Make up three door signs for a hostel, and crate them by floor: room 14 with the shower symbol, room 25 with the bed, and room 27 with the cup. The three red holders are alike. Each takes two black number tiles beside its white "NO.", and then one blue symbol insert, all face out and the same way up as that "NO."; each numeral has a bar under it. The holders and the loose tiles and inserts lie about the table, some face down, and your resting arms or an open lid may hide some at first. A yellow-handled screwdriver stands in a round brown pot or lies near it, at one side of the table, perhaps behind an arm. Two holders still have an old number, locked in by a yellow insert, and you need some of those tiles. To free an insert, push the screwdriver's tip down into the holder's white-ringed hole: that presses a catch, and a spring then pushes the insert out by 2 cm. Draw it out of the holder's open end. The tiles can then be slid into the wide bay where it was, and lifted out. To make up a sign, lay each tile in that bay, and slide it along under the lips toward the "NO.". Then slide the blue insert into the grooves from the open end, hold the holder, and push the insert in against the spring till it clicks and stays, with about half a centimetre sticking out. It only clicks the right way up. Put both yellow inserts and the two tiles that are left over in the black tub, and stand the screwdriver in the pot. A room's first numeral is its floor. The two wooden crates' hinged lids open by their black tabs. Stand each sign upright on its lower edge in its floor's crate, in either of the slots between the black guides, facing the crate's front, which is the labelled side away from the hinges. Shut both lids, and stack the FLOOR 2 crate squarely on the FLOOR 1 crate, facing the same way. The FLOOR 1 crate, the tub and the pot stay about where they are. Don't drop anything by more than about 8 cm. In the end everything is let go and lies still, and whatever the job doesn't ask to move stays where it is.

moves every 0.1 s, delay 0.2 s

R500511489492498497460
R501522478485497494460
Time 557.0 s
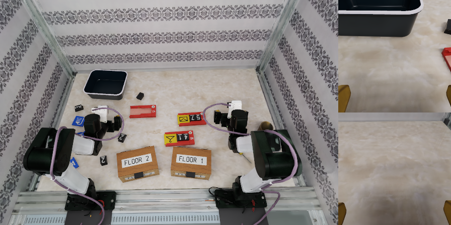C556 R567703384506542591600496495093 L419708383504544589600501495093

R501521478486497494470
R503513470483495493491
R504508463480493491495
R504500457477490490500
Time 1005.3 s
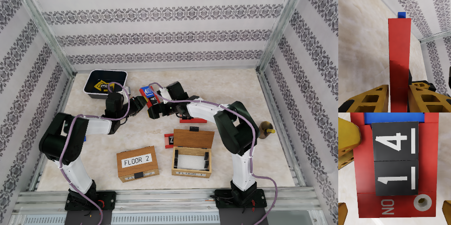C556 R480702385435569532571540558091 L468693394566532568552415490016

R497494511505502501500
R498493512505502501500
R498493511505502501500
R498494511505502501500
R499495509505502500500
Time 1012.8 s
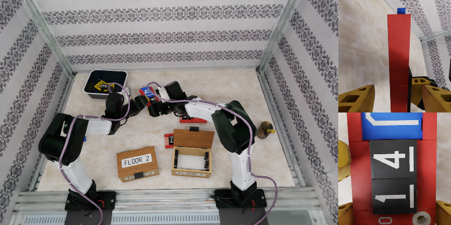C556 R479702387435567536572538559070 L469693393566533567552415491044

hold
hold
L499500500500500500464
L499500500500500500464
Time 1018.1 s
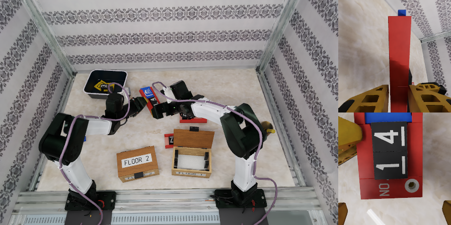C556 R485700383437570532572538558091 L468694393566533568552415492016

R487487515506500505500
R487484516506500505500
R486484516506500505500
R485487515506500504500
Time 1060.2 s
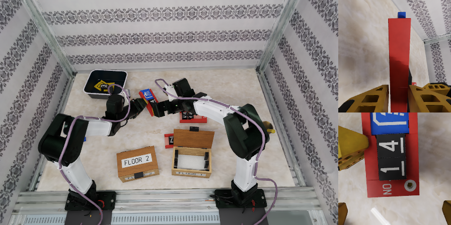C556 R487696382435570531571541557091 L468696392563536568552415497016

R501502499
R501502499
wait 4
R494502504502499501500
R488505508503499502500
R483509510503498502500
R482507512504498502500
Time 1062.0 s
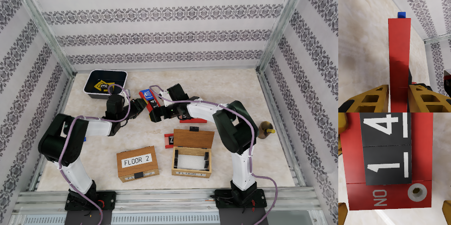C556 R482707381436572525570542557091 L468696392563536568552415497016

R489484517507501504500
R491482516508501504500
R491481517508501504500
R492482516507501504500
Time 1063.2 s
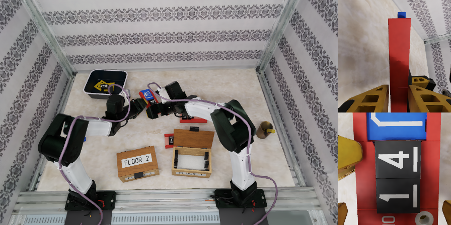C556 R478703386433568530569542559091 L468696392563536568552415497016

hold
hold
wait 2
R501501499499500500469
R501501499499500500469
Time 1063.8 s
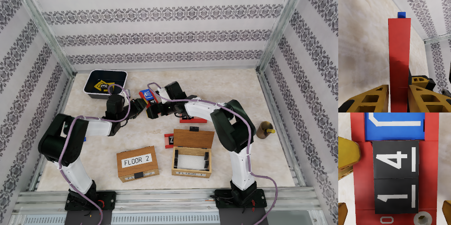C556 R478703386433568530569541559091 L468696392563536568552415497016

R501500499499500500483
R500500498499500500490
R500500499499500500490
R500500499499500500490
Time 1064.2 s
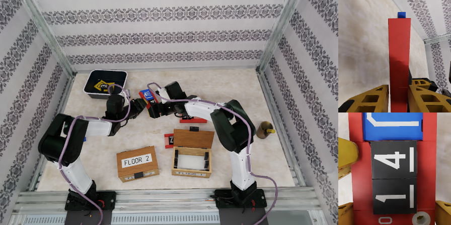C556 R478704386434569530570541559070 L468696392563536568552415497016

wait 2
L500500500500501500522
L500500500500501500522
L500500500500500500517
R499496501
R498493502
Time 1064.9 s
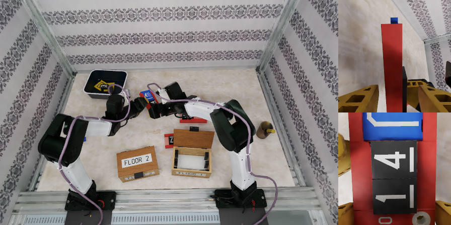C556 R479705385435570529571542557070 L468695392563536568552415497036

R498493502503499501490
R498493502503499501490 L493501494499501500500
R498493502503499501490 L487500488498501501500
R498493502503499501490 L480497479
R498494502 L476497475497501501500
R499494502 L476501475496501502500
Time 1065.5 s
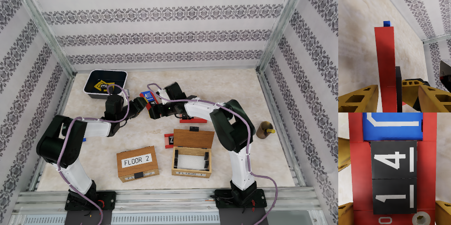C556 R479705385435570529571542557070 L466693390564534569551414495037

R499494502 L482508479495502503500
R499494502 L485511483495501503507
R499494502 L487512485496499503507
R499494502 L487511487496498502500
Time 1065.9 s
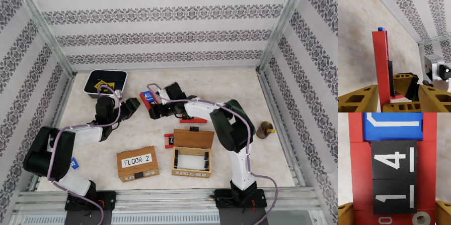C556 R479705385435570529570541558070 L460687385563532571551414494040

R499494502 L492513492496499502500
R499495501 L496515498496500502500
R499495501 L500518501495500503500
R500496501 L502519502495500503500
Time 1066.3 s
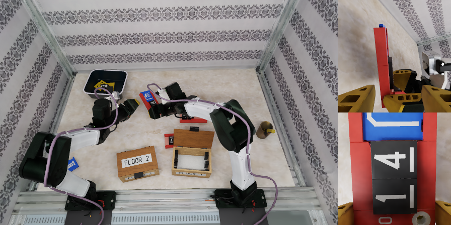C556 R479705385435570529570541559070 L459686383563531571551414493043

R500496500 L504520504495500502500
R500496500 L502520505495500502500
R500497500 L502516504496500502500
R500497500 L502510504
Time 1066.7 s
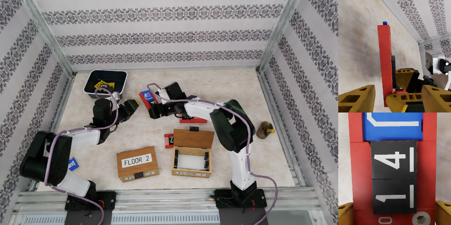C556 R479705385435570529570541559070 L459689383563533570551414495043

R500497500 L501508504
R500497500 L501508504
R500497500 L501508504
L501507504
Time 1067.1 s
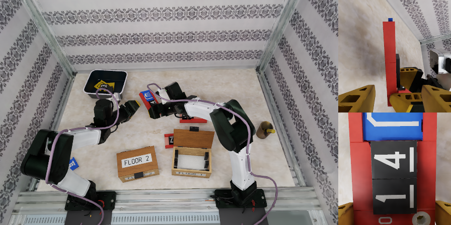C556 R479705385434570530570541559070 L459690383563534570551414496043

L501504503
L500501502
hold
hold
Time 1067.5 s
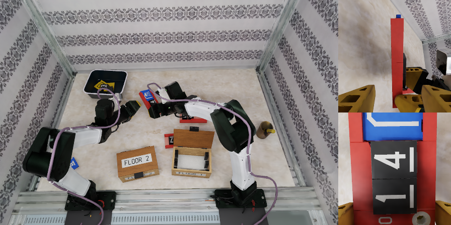C556 R479704386434569530570541559070 L460691384563535569551414497043

L499502500
L499502500
L499502500
L499502500
L500502500
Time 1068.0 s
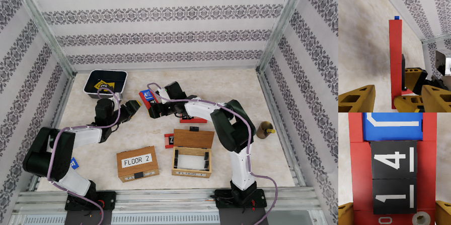C556 R479704386434569530570541559070 L460691384563535570552414496043

L500502500
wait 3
L505502505
L510504510499500499500
L514507513
L513506512
L511503511
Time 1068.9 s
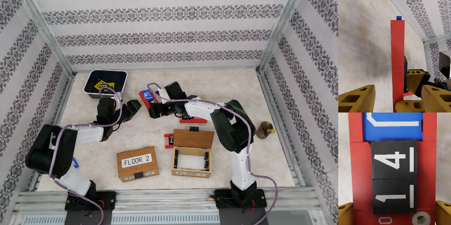C556 R479704386434569530570541559070 L462693386563537568553415498043

L509498511501499497500
L506494509502499497500
L506494508502499496500
L506496507502499497500
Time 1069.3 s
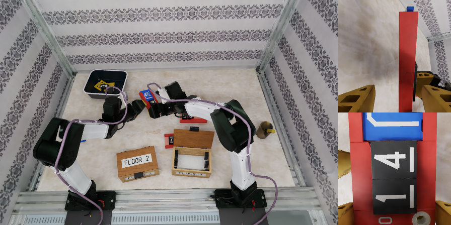C556 R479704386434569530570541559070 L465697389563539567554416499043

L507498508501499497500
L507497508501499497500
L506495507502499497500
L504495505502499496500
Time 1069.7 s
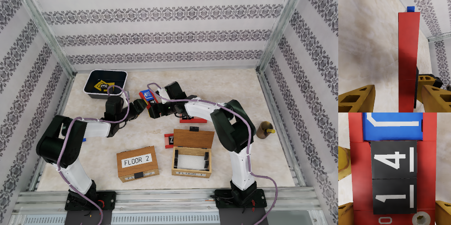C556 R479704386434569530570541559070 L467698390563540567554416499043

L502495503501499496500
L501494503501499496500
L501493503502499497500
L501493503502499497500
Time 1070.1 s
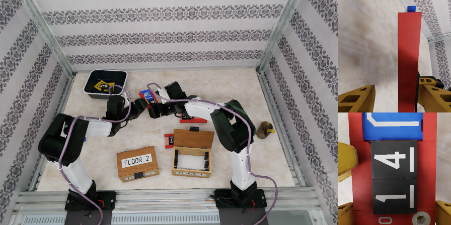C556 R479704386434569530570541559070 L467698391563539567554416499043

L501494502501499497500
L501496502
L500498501
hold
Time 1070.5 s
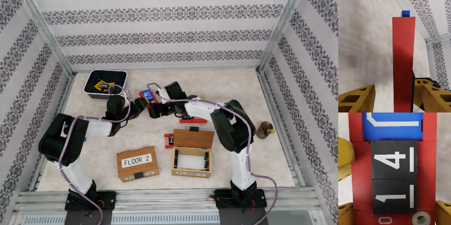C556 R479704386434569530570541559070 L468697392563537568552415498043

hold
hold
hold
L500501500500501500465
L500501500500501500465
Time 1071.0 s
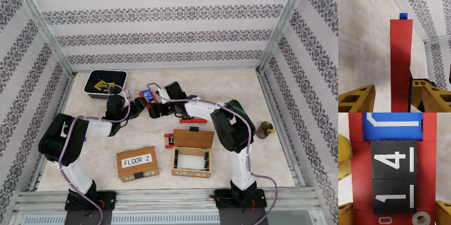C556 R478704386434569530570541559070 L468696392563537568551414499043

L500500500500501500482
L499501500500500501493
L499501500500500501493
L499501500500500501493
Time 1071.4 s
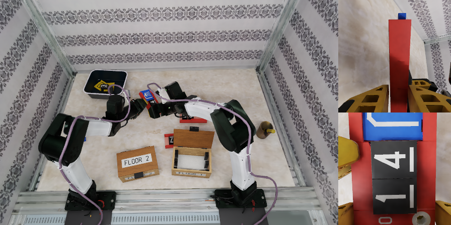C556 R479704386434569530570541559070 L468696392563536568551414498016

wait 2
R500500500499500500522
R500501500499500500522
R500501500499500500515
R501503498 L500495501
R501504498 L501493501
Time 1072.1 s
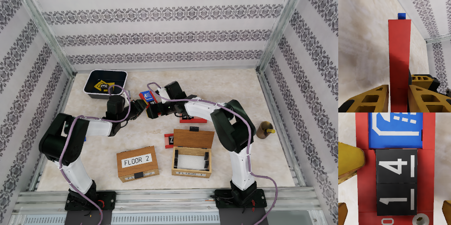C556 R478703386434569530570541559090 L468698391563538567552415500016

R501504498 L501493501
R509501494 L501493501
R516497490496499498500 L500494501
R525490486496500498500 L500494501
R529488481495499497500 L500494501
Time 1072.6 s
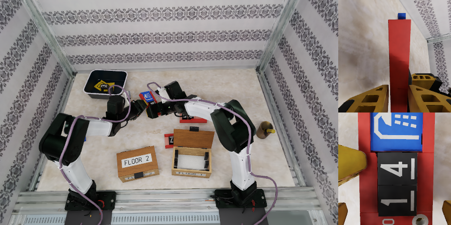C556 R478702386434568531569541560091 L468698391563539567552415500016

R532493481494499496500 L501494501
R527502482493499495500 L501494501
R524510484492499495500 L500494501
R522514485492500495500 L500494501
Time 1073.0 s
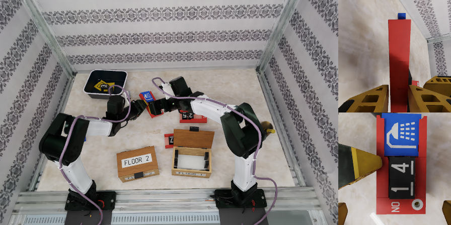C556 R483692385432566533569541560091 L468698391563539567552415500016

R521515487492500496500 L500495501
R515516489493500496500 L501495501
R509518490494499496500 L500496501
R504521490494498496500 L500497500
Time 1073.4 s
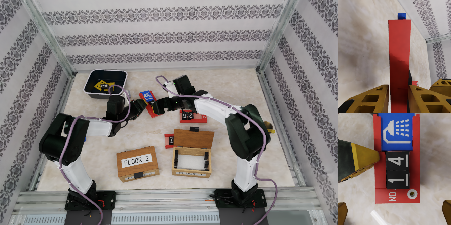C556 R486691384433567533570541558091 L468697392563538568552415499016

R502522491494498496500 L500497500
R501524492495499496500 L500497500
R501524492495499496500 L500498500
R501524492495499497500
R502524493495499496500
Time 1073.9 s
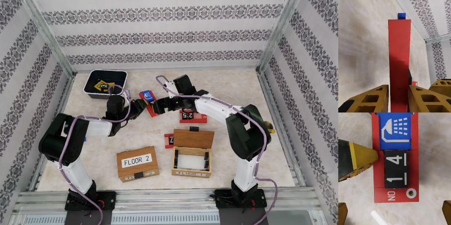C556 R486691384433567532570541558091 L468697392563537568552415498016

R503524494495499496500
R503524494495499496500
R503524494495499497500
R503524494495499497500
R503522495495499497500
R502515497497499498500
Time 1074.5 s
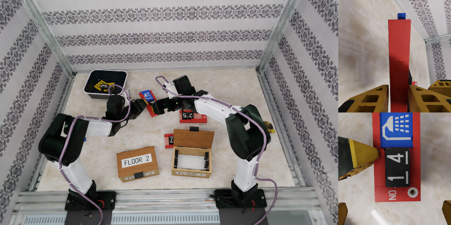C556 R486693383434568531570542558091 L468697392563537568552415498016

R501506498
hold
hold
R500498500
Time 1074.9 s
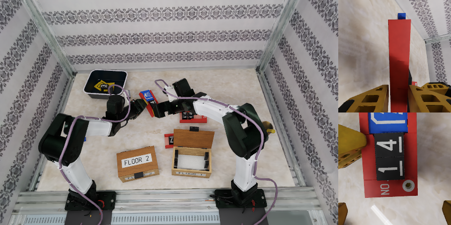C556 R487697382435571529571542557091 L468697392563537568552415498016

R500498500
R500498500
R500498500
R500498500
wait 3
R494501504501500501500
R487503508502500502500
R483508509502500502500
R481511509
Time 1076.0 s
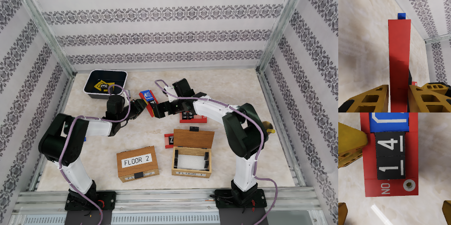C556 R487697382435570528570542558091 L468697392563537568552415498016

R482509509
R484503511503501503500
R487498512503502503500
R488497512503502502500
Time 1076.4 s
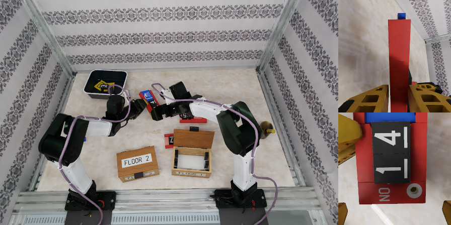C556 R483703381435571526569542559091 L468697392563537568552415498016

R488498511502502502500
R487500511
R487501511
R488499511
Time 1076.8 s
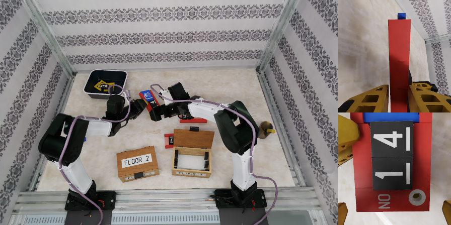C556 R481704382434570526569543559091 L468697392563537568552415498016

R490496511502502501500
R491493512503502501500
R492493511503502501500
R494495510502502501500
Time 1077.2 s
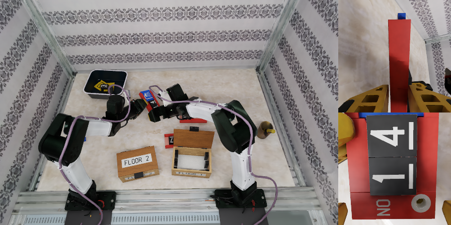C556 R480706382434570526568543559091 L468697392563537568552415498016

R494496509
R495497508
R497498505
R499499503
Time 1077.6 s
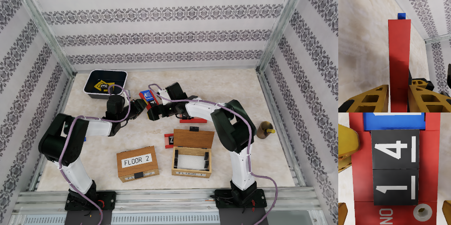C556 R479705384433570526568543559091 L468697392563537568552415498016

R501499503
R501499503
R501500502
hold
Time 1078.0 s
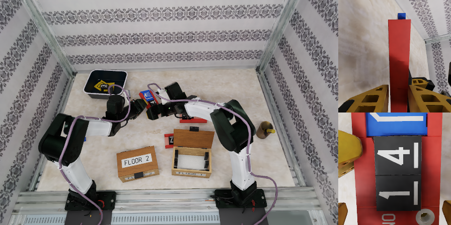C556 R478704384433569527569543559091 L468697392563537568552415498016

hold
hold
hold
R501501500500500500469
R501501500500500500469
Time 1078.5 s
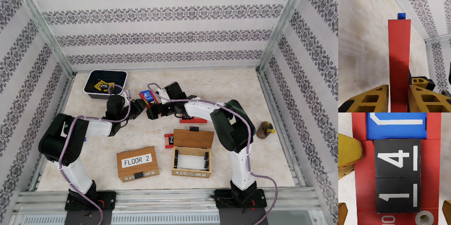C556 R478704385433569528569543559091 L468697392563537568552415498016

R501501500500500500484
R500500498500499500490
R500500498500499500490
R500500499499500500490
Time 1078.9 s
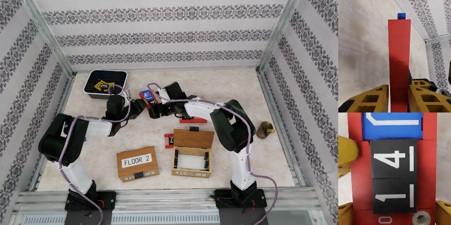C556 R478704385434569529570542558070 L468696392563537568552415498016

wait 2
L500500500500500500522
L500501500500500500522
L500501500499500500515
R500498499 L499504499
R499496500 L499506498
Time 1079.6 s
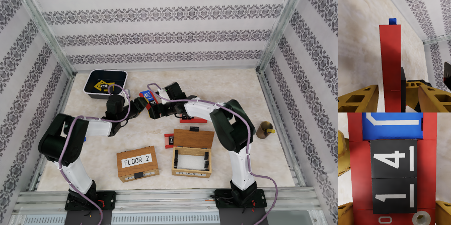C556 R479705385434570528570542558070 L468695392564535569551414496036

R499496500 L499506498
R499496500 L493505492496500501500
R499496500 L486504486496501501500
R499496500 L479501477496500502500
R499496501 L476500471496501502500
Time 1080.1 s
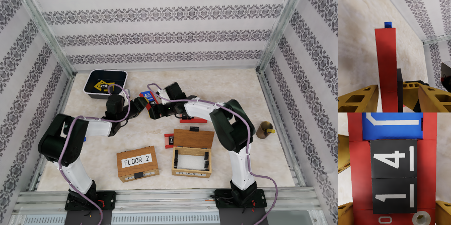C556 R479705385434570528570542558070 L467694392563536569552414497037

R499496501 L478503469496502502500
R499497500 L484512474494503503500
R499497501 L487517477494502503508
R499497501 L489518480494502503508
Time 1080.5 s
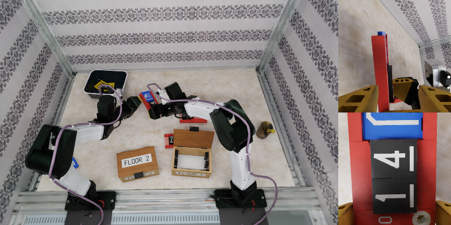C556 R479705385434570528570542558070 L461687387562532572551414495037

R499497501 L489516482496501503500
R499497501 L495517487496502503500
R499497501 L501520491495502503500
R499497501 L504523493495503503500
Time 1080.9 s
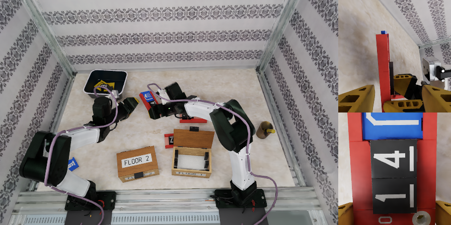C556 R479705385434570528570542558070 L458686385561532573551414496044

R499497501 L506524495495503503500
R499497501 L506525497495503503500
R499497501 L507525498495503503500
R500497500 L506521497496503503500
R500498500 L505516498497502502500
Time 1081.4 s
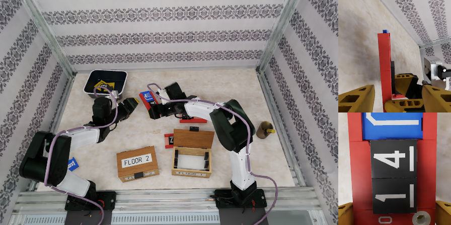C556 R479705385434570528570542558070 L458688384561534572551414497044

R500498500 L504514498498502502500
L504514498498502502500
L504514498498502502500
L503512498498502502500
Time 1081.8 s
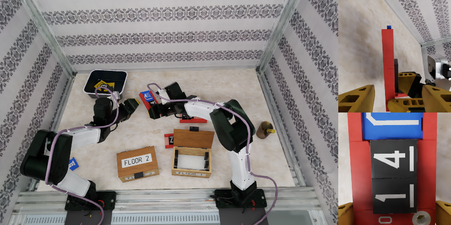C556 R478705385434570528570542558070 L459689384561535571551414498044

L502508498
L501504499
L501503499
L500502499
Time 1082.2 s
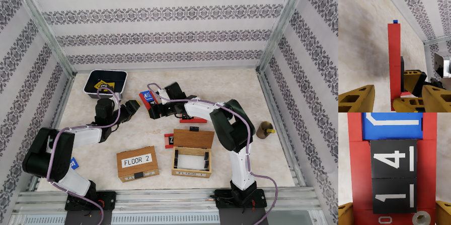C556 R478705385434570528570542558070 L459691384561537570553415499044

hold
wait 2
L505503504
L510505509499499499500
L514508512498499499500
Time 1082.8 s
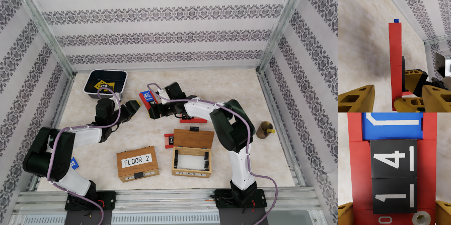C556 R478705385434570528570542558070 L459692384561537570553415498044

L514504515
L511498517500498497500
L507496517501497497500
L504496514500496498500
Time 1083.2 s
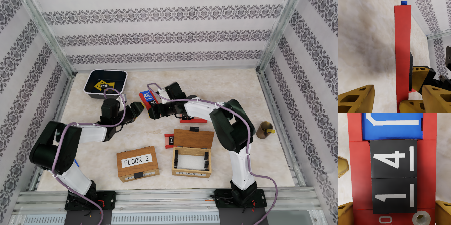C556 R478705385434570528570542558070 L465697385564539566554416498044

L504496512500496498500
L504497512500496498500
L504498513500496499500
L503499513500496499500
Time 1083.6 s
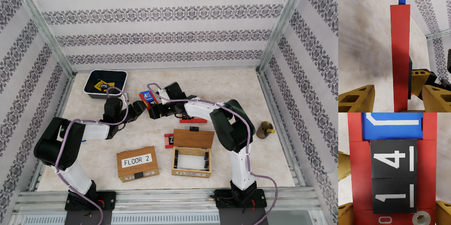C556 R478705385434570528570542558070 L467697387565539566553415498044

L502498513500496499500
L500497511500496499500
L499496509500496498500
L499495508500496498500
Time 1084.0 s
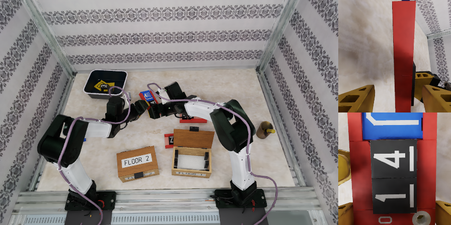C556 R478705385434570528570542558070 L468699389565539565553415498044

L499495508500496498500
L498496508500496499500
L498496507500496499500
L499497506500496499500
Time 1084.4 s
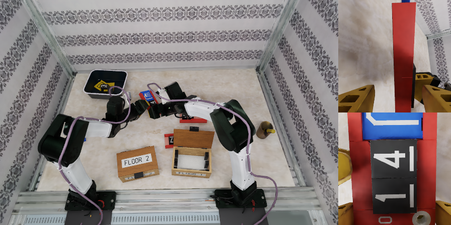C556 R478705385434570528570542558070 L468698389565539566553415498044

L499499504
L499499502
hold
hold
